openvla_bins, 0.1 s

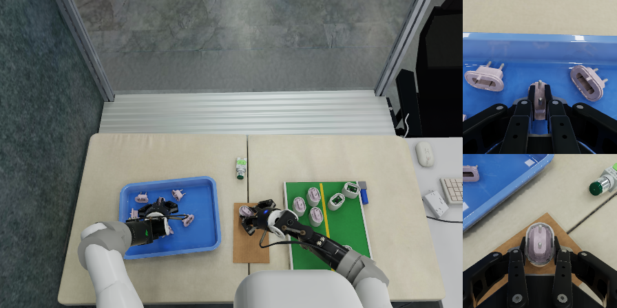R 53 203 1302, -50 0 86, 64 -67 37, 37. L -247 168 1340, -9 -26 96, 99 -13 6, 13. Camera 1266, -1 -50 -87

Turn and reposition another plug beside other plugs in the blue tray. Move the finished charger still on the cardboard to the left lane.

128 127 128 128 128 128 60 128 128 128 128 128 128 0
